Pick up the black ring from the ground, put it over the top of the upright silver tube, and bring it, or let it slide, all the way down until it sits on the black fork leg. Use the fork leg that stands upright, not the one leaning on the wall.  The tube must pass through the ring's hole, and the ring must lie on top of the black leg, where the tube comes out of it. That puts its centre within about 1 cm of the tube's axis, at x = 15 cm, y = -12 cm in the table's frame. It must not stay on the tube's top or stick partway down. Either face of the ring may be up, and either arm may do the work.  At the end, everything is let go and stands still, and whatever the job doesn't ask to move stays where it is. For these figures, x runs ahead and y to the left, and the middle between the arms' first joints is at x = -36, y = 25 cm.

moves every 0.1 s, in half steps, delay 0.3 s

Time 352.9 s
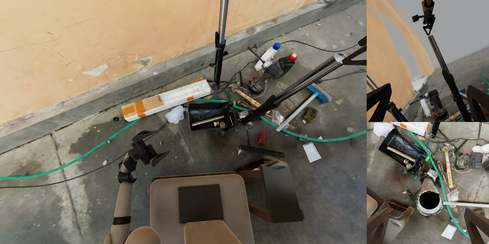C573 R613570321476594525573501568088e602538225 L488635273584454528549542423089e454647174

R473476482
R486490493e488492495
Re490494499
hold
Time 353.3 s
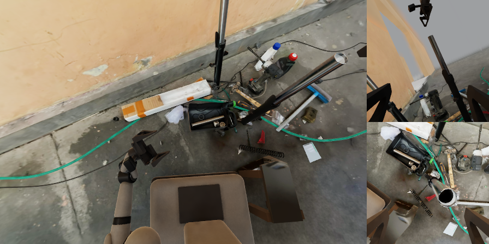C573 R605560316477594526572499569088e600534221 L488635273584454528549542423089e454647174

R490498503
R490500503
R494498502
hold
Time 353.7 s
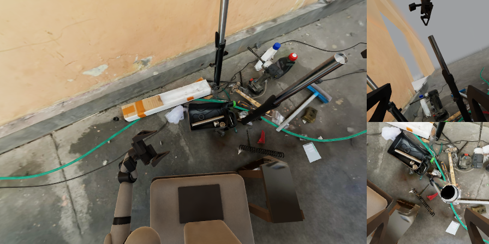C573 R607560315477594525574500568088e599533220 L488635273584454528549542423089e454647174

hold
hold
hold
hold
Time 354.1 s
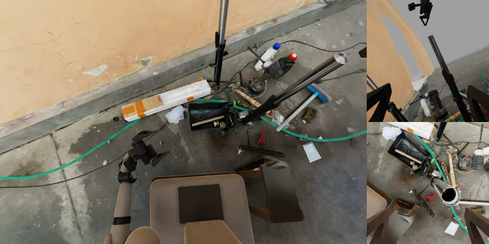C573 R606560315477594525573500568088e599533221 L488635273584454528549542423089e454647174

hold
hold
hold
hold
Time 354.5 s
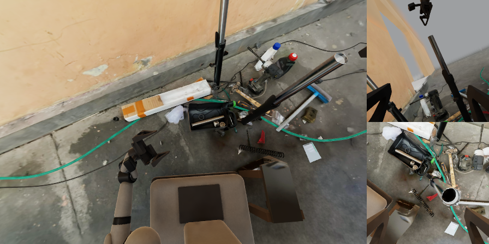C573 R606560315477594525573500568088e599533221 L488635273584454528549542423089e454647174

hold
hold
hold
hold
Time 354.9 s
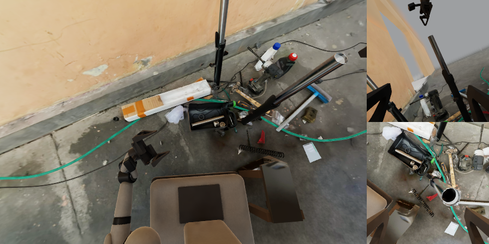C573 R606560315477594525573500568088e599533221 L488635273584454528549542423089e454647174

hold
hold
hold
hold
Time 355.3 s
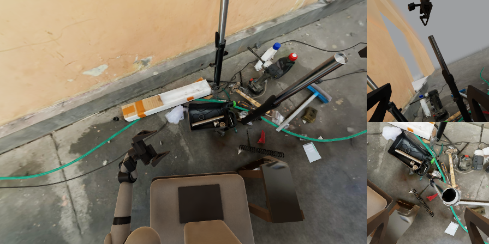C573 R606560315477594525573500568088e599533221 L488635273584454528549542423089e454647174

done
